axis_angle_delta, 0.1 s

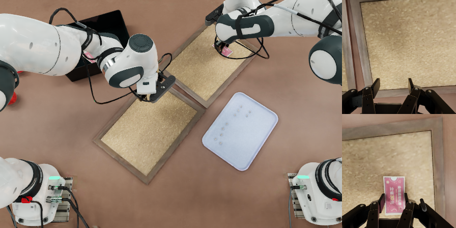R 594 -217 29, -2 1 -100, 68 -73 -2, 46. L 353 110 65, 0 1 -100, -74 68 0, 65. Camera -91 12 1038, 34 1 -94, 0 -100 -1

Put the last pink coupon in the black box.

right position: -3.9 5.3 2.1; rotation: -0.51 -0.50 0.70 1.2; gripper: 0.6
left position: 0.0 0.0 0.0; gripper: 6.5
